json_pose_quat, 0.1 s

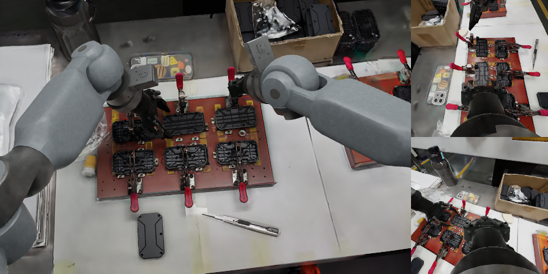R 667 -98 126, 54 20 -82, 35 -94 0, 0. L 628 58 32, 5 -42 -91, -100 -1 -5, 70. Camera 97 30 1063, 43 -5 -90, -11 -99 0
{"right": {"position": [0.667, -0.098, 0.126], "rotation": [0.052, -0.939, -0.168, -0.297], "gripper": 0.000}, "left": {"position": [0.628, 0.058, 0.032], "rotation": [0.135, 0.692, -0.689, 0.169], "gripper": 0.070}}

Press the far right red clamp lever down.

{"right": {"position": [0.667, -0.099, 0.126], "rotation": [0.052, -0.939, -0.169, -0.296]}, "left": {"position": [0.627, 0.061, 0.042], "rotation": [0.136, 0.691, -0.690, 0.169], "gripper": 0.071}}
